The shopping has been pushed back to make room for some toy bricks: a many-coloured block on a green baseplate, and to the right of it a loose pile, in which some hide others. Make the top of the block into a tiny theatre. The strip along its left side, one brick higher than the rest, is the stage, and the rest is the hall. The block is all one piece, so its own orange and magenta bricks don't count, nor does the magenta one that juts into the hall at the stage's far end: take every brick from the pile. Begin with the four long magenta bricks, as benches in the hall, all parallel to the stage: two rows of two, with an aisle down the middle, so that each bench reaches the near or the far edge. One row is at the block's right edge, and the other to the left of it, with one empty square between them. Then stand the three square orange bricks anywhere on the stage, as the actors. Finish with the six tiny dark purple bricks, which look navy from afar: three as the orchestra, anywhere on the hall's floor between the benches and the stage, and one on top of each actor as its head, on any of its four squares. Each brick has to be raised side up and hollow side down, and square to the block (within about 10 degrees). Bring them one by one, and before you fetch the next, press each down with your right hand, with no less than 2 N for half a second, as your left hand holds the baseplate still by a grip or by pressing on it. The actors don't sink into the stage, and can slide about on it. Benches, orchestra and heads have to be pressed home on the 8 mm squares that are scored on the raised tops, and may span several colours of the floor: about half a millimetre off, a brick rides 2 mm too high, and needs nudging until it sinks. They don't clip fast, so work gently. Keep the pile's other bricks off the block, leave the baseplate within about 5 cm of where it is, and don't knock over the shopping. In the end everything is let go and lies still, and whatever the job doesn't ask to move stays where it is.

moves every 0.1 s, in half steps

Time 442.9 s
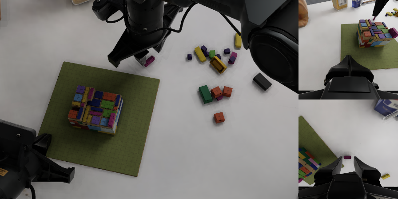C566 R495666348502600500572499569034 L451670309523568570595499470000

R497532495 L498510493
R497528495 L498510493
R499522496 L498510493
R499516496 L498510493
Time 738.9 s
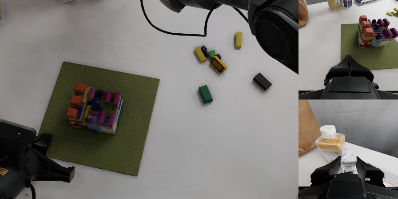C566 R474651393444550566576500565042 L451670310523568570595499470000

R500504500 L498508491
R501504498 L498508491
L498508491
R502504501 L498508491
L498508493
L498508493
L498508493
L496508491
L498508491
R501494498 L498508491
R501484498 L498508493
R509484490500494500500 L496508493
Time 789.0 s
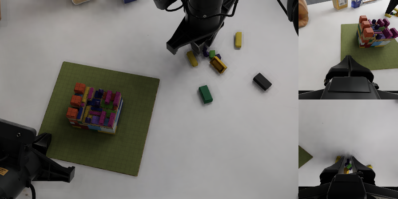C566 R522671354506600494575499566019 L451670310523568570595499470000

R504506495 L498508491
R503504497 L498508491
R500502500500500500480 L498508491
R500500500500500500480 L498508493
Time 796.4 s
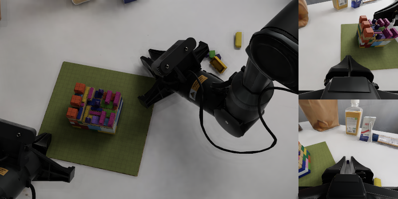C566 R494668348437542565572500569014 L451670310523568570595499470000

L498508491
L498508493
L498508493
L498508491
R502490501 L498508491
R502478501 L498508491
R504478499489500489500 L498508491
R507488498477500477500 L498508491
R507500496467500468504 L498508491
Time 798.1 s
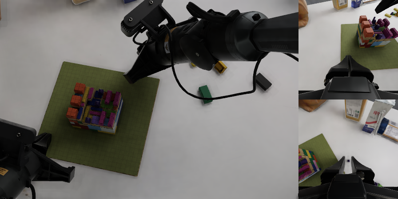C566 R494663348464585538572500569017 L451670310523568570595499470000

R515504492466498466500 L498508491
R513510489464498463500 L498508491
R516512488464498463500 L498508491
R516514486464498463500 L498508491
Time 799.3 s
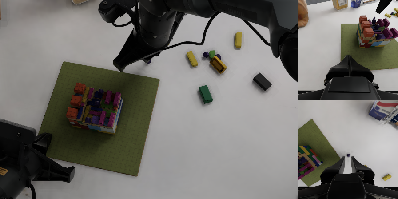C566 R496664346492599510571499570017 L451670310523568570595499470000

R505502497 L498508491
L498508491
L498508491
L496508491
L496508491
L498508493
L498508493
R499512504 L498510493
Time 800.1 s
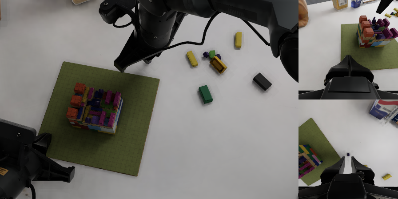C566 R496664346492599509571499570017 L451670310523568570595499470000

R496520505 L498512491
R494526507 L498512491
R492518508 L498512491
R491514510 L498512491
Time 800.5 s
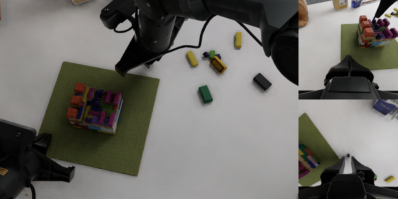C566 R496668345494600507571499570017 L451670310523568570595499470000

R492512508505500504500 L500512492
R492514508505500504500 L500512492
R494516507 L498512493
R497516503 L498512493
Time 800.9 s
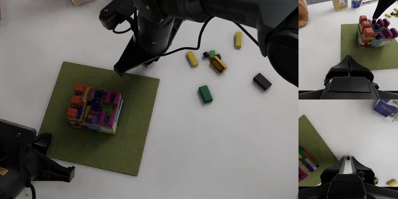C566 R495669347492599509571499570017 L451670310523568570595499470000

R498512499 L498512493
R498508501 L498512491
R498504501 L498512491
L498512491
L498512491
L498512491
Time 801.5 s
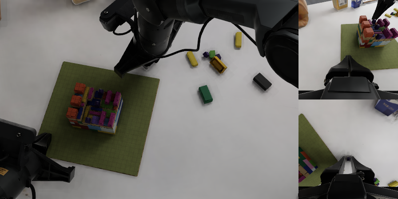C566 R495671347492599509571499570017 L451670310523568570595499470000

R498502499502500501482 L498512491
R500502500500500500482 L498512493
R500502500500500500494 L498512493
R502500501500500500494 L500512494
R501500498500500500494 L500512492
L498512491
L498512491
L498512491
L498512491
L498512493
L498512493
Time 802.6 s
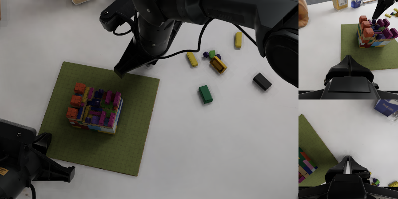C566 R495671347492599509571499570006 L451670310523568570595499470000

L498512491
L498512491
L498512491
L498512491
L496512491
L496512491
L498512493
R502490501 L498512493
R502480499 L498512493
R488458491499486502494 L498512491
R474436482500470506494 L498512491
R446418469500458508494 L498512491
R421410455501454513494 L500512492
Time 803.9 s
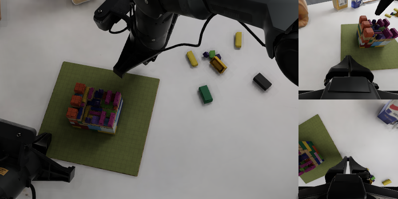C566 R492663344490599507561501580006 L451670310523568570595499470000

R412420449499458512494 L498512491
R417432448499462510494 L498512491
R426444453497466510494 L498512491
R433456459498468508494 L498512491
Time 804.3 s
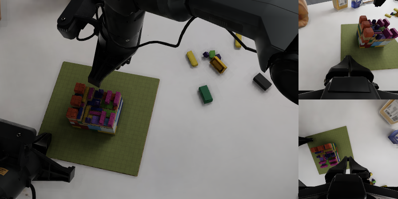C566 R480654336484599504543504590006 L451670310523568570595499470000

R442468463498472508494 L498512491
R449480467498474506494 L498512491
R458486472496478505494 L500512492
R470488481496486505494 L498512491
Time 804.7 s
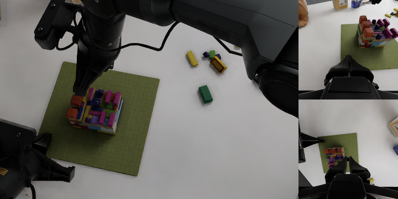C566 R473651332482598501532505595006 L451670310523568570595499470000

R475494487498488506494 L498512491
R478500490499488504494 L498512491
R475502491499486504494 L498512491
R474502491498488506494 L498512493
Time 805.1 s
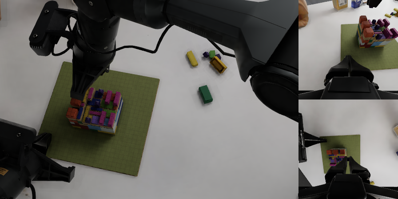C566 R471652330481598499526506596006 L451670310523568570595499470000

R477500492498490506494 L498512493
R481498493500494506494 L498512493
R483496493501496504494 L498512491
R483496493 L498512491
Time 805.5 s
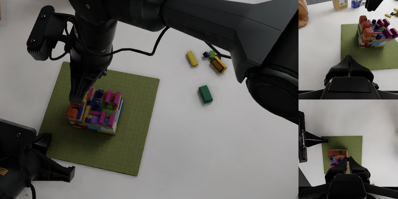C566 R470653329481598497523507597006 L451670310523568570595499470000

R485500494 L498512491
R487498496 L498512491
R488498499 L500512492
R490498499 L500512492
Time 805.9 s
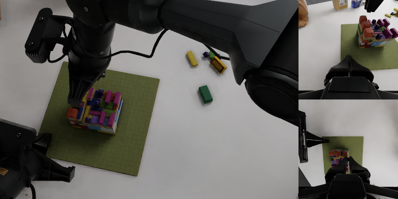C566 R469653328480598498522507597006 L451670310523568570595499470000

R490498499 L498512491
R490496499 L496512491
R492496500 L498512491
R492496500 L498512491
R494496500 L498512491
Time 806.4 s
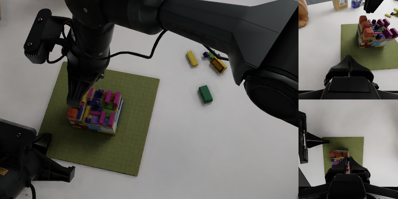C566 R469654328480598497522507597006 L451670310523568570595499470000

R496496501 L498512493
R498496501 L498512493
L498512491
L498512491
L498512491
L498512491
R498504499 L498512491
R497508497 L500512492
R497512497499498502494 L500512492
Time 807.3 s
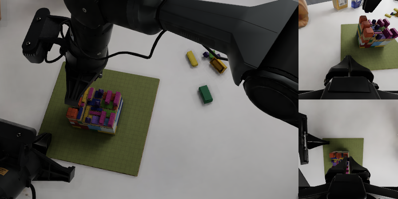C566 R468653328479598498522507597006 L451670310523568570595499470000

R497516495 L498512491
R501516496 L498512493
R505514495 L498512493
R505510495 L498512491
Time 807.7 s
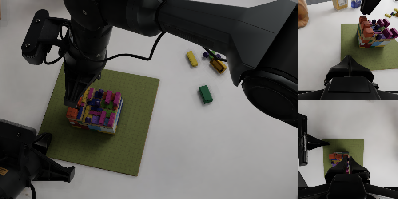C566 R467654328477597498521507597006 L451670310523568570595499470000

R505508495 L498512491
R505508495 L498512491
R505508495 L498512493
R505508497 L496512491
R503506497 L496512491
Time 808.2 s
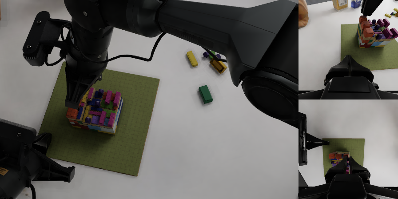C566 R467655328478597497521507597006 L451670310523568570595499470000

R502504499 L498512491
L498512491
L498512491
L498512493
L498512493
L498512491
L498512491
R501502498 L498512491
R501502496 L498512491
R499502498 L498512491
R497502497 L498512491
R497502497 L498512493
R496502493 L498512493
R496502493 L498512491
R496502491 L498512491
R494502490 L498512491
R492502492 L498512493
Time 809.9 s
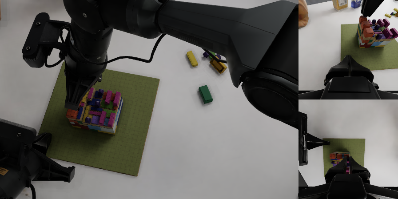C566 R467655327478597497521507598006 L451670310523568570595499470000

R493502494 L498512491
R495500496 L498512491
R495500496 L498512491
R495500496 L500512492
R495500496 L500512492
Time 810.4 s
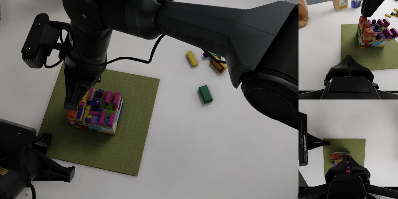C566 R467655327478597497521507597006 L451670310523568570595499470000

R497502497 L498512491
R497502497 L496512491
L498512493
L498512493
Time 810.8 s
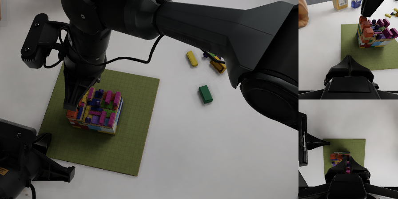C566 R467655327478598498521507597006 L451670310523568570595499470000

L498512491
L498512491
L498512491
L498512491
R500498500 L498512491
R501498504 L500512492
L500512492
L498512493
L498512493
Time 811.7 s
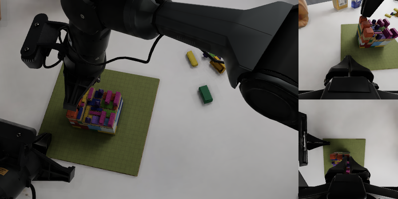C566 R467655327478598497521507597006 L451670310523568570595499470000

L498512491
R499498502499502502514 L498512491
R499498502499502502514 L498512491
R499498502499502502511 L498512491
R504492509 L498512491
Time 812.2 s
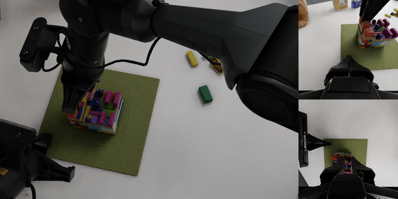C566 R466657326478598496521509597019 L451670310523568570595499470000

R506490510 L498512493
R504492507 L498512493
R503490505 L498512491
R503484505 L496512491
R503478505 L496512491
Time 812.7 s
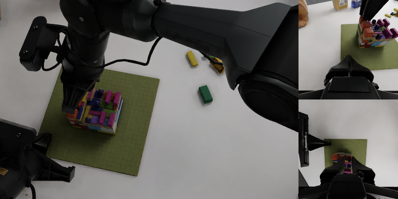C566 R466655326477597497521508597019 L451670310523568570595499470000

R503476505 L498512491
R503474503 L498512491
R503480503 L498512491
R505486504 L498512491
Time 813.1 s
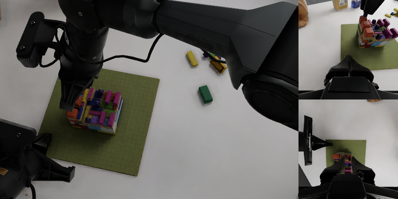C566 R466653326477597497521508598019 L451670310523568570595499470000

R505492504 L500512494
R505494505 L498512493
R505494504 L498512491
R505494505 L498512491
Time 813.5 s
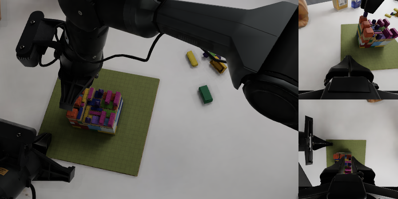C566 R466652326477597497521508597019 L451670310523568570595499470000

R503496505 L498512491
R503496505 L498512493
L498512491
L498512491
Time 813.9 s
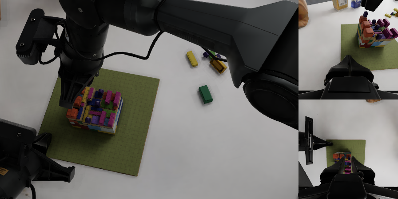C566 R466652326477597496521508597019 L451670310523568570595499470000

L498512491
L498512491
L498512491
R501500502500500500480 L498512491
R503500505500500500480 L498512493
R505500505500500500493 L498512493
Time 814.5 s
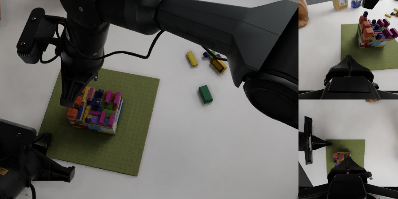C566 R466652327477597497522508597000 L451670310523568570595499470000

R505500505 L498512493
R503500503 L498512491
L498512491
R502506499 L498512491
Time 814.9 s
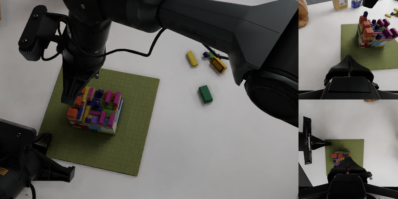C566 R467651327477597497522508597000 L451670310523568570595499470000

R502510499 L498512491
R501514496 L498512491
R501518498 L498512491
R500518500 L498512491
R498520499 L498512491
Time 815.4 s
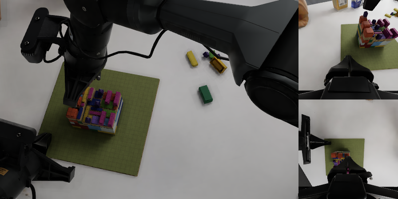C566 R467653327478597497522508597000 L451670310523568570595499470000

R498522499 L499512489
R498524499 L498512491
R498520499 L498512491
R499518498 L498512491
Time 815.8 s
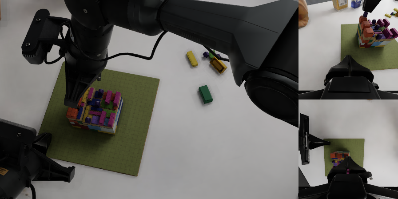C566 R467653327477597497522508597000 L451670310523568570595499470000

R501518498 L498512491
R499518498 L498512491
R499518498 L498512491
R499518498 L500512492
R499516498 L500512492
R501516498 L498512491
R501514498 L498512491
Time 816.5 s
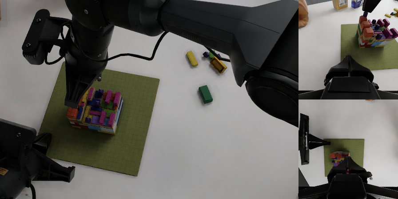C566 R467653327477597498521507597000 L451670310523568570595499470000

R501514498 L498512491
R501514498 L498512491
R501514498 L496512493
R501514498 L498512491
R501514498 L498512491
R501514498 L498512491
R501514498 L498512493
R501514498 L498512491
R501492498 L498512491
R502472499 L496512491
R502474499 L498512493
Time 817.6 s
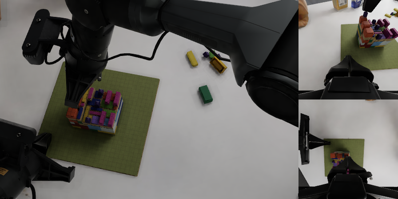C566 R467653327477597498521507597000 L451670310523568570595499470000

R502478499 L498512491
R506474500507488498500 L498512491
R508470500515474498500 L498512491
R526468505520464495538 L498512491
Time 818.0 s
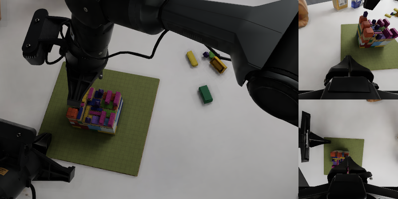C566 R468652328478597498517506598000 L451670310523568570595499470000

R542466512522460494538 L498512491
R562472517523460492527 L496512491
R577476523524462490508 L498512493
R558480522517474492500 L498512493
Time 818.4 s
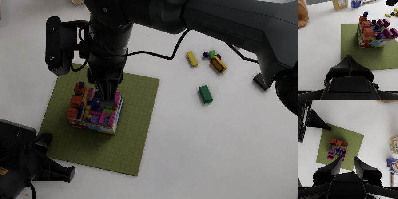C566 R478650329483598504493495600037 L451670310523568570595499470000

R560484523513478491500 L498512493
R566486524513480489500 L498512491
R574488525511478489500 L498512491
R582492527512478487500 L498512491
